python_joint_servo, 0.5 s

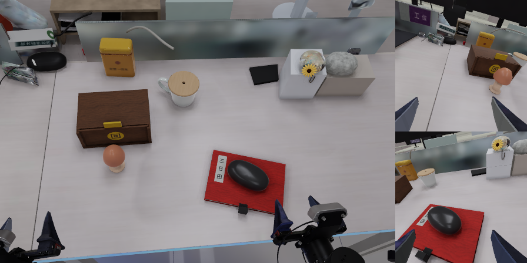R joints 6 15 5 0 -5 12, 254 -273 132, 97 16 -20, 11 -97 -21, 88. L joints 9 1 0 -5 6 -14, 243 310 129, 99 0 -14, 3 -97 24, 88. Camera 30 15 865, 49 -9 -86, -7 -100 7
right.servo_j([0.104, 0.262, 0.081, -0.007, -0.092, 0.203])
right.gripper.move(0.088)
left.servo_j([0.148, 0.022, 0.000, -0.092, 0.112, -0.248])
left.gripper.move(0.088)

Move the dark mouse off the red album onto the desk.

right.servo_j([0.014, 0.688, 0.319, -0.092, -0.324, -0.085])
